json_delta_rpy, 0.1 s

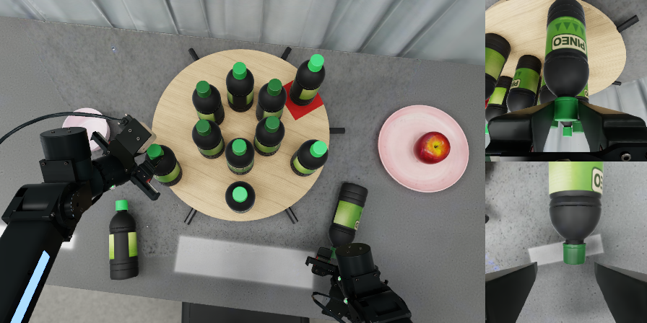R 226 -215 82, 24 -3 -97, -32 -95 -5, 58. L 445 183 228, 45 -46 -76, 70 72 -3, 29. Camera 314 1 853, 18 1 -98, 0 -100 -1

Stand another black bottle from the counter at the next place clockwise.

{"right": {"rotation": {"roll": -0.1, "pitch": 0.1, "yaw": 0.0}}, "left": {"position": {"x": 0.5, "y": -0.3, "z": -0.2}, "rotation": {"roll": 0.0, "pitch": 0.1, "yaw": -0.3}, "grip": 0.22}}
